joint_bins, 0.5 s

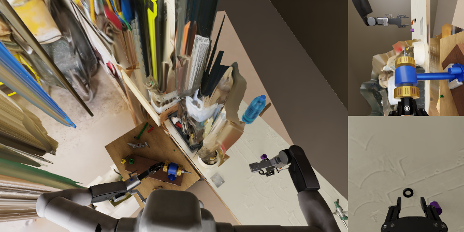R joints 64 87 -80 -89 -1 -12 74, 333 -485 68, 0 4 -100, 97 23 1, 43. L joints -45 68 110 -107 41 7 47, 318 87 99, 58 -81 -1, -1 1 -100, 24. Camera 37 12 1202, 47 2 -88, 5 -100 1

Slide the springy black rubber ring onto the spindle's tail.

127 124 126 134 125 127 126 151 128 128 128 128 128 128 128 0
